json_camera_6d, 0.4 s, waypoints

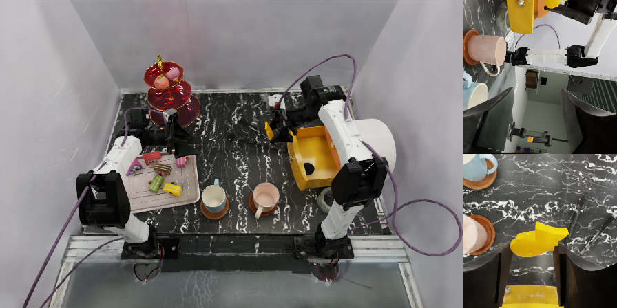R 136 -70 866, -82 29 49, -4 -89 46, 46. L -126 -32 848, 99 -4 14, 9 -60 -79, 54. Camera 953, -2 -51 -86
{"right": {"position": [0.136, -0.070, 0.866], "rotation": [-0.567, -0.355, -0.743, -0.045, -0.887, 0.459], "gripper": 0.046}, "left": {"position": [-0.126, -0.032, 0.848], "rotation": [-0.114, -0.799, 0.591, 0.088, -0.601, -0.795], "gripper": 0.054}}

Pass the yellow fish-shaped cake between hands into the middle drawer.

{"right": {"position": [0.212, -0.052, 0.874], "rotation": [-0.838, -0.213, -0.503, -0.061, -0.879, 0.473], "gripper": 0.003}, "left": {"position": [-0.127, -0.031, 0.840], "rotation": [-0.081, -0.847, 0.526, 0.050, -0.531, -0.846], "gripper": 0.054}}
